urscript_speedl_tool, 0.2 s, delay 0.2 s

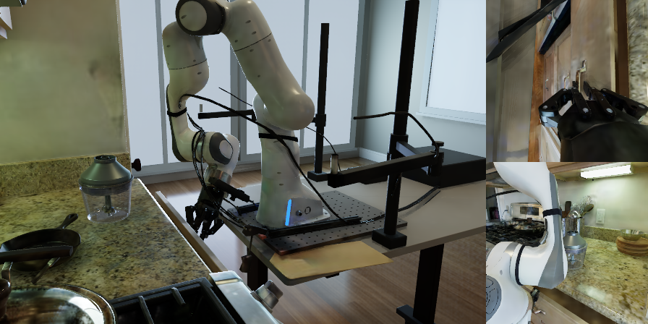R -136 516 1085, -27 76 -59, -75 -55 -37, 23. Camera 416, 0 25 97, 100 0 0

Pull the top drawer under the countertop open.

speedl(in_tool([0.004, 0.017, -0.077, 0.16, 0.02, 0.08]), a=5)
rq_move(183)
